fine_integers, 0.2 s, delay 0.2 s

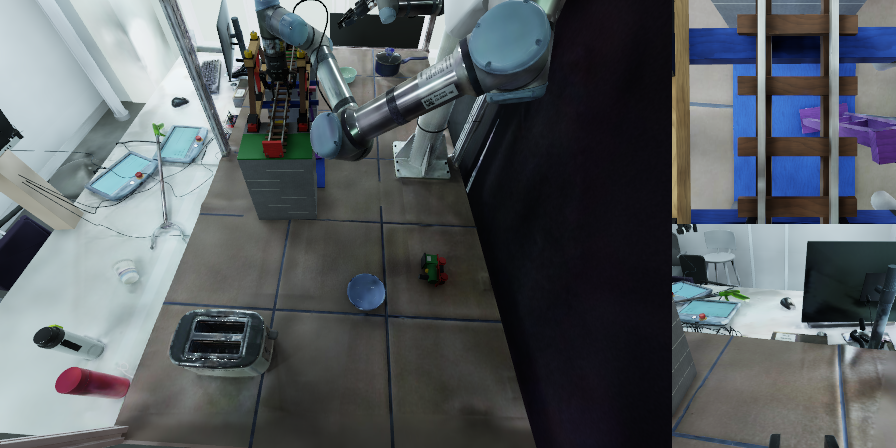R 437 -701 332, 82 10 -57, 13 -99 1, 32. L 639 71 373, 0 0 -100, -100 -7 0, 54. Camera 384 1118 1019, 2 -57 -82, -100 -5 1
43684,-70067,33203,-27331,-1809,-14394,3201,63882,7103,37330,22988,-21363,9,5389

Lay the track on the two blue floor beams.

43697,-70066,33208,-27336,-1798,-14401,3235,63781,7102,36774,22990,-21371,-31,1413
